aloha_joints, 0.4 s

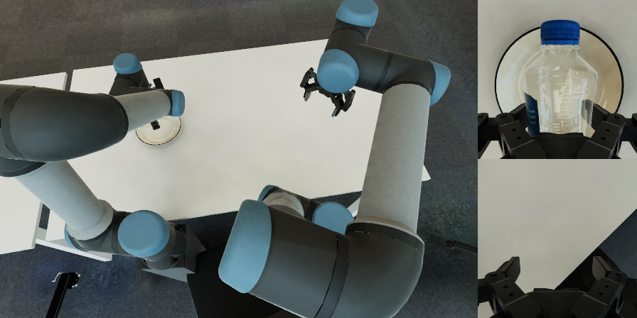R joints -204 -116 117 -89 -90 17, 326 -252 311, -3 1 -100, -66 -75 1, 85. L joints -189 -79 124 -135 -90 60, 471 315 74, 0 0 -100, -93 -37 0, 55. Camera -165 -5 954, 45 0 -89, -4 -100 -2
[-3.295, -1.379, 2.170, -2.359, -1.566, 1.039, 0.65, -3.569, -2.027, 2.040, -1.555, -1.573, 0.302, 1.00]

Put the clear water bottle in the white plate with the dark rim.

[-3.291, -1.356, 2.187, -2.401, -1.573, 1.043, 0.18, -3.569, -2.027, 2.040, -1.555, -1.573, 0.302, 1.00]
